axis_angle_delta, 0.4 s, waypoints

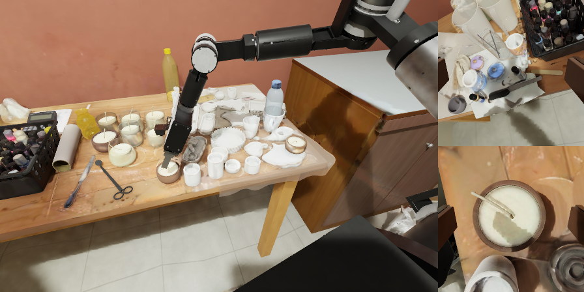R 587 -98 96, 17 37 -91, 91 -41 0, 74. L 537 444 403, 77 0 -64, -33 -86 -40, 74. Base. Head -27 40. Camera 122 -27 505, 68 -35 -64, -45 -89 0

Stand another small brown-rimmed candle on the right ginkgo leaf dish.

right position: -0.1 0.3 -4.6; gripper: 7.4
left position: 0.0 0.0 0.0
base: 0.0 0.0 0.0
head: 0.1 0.0
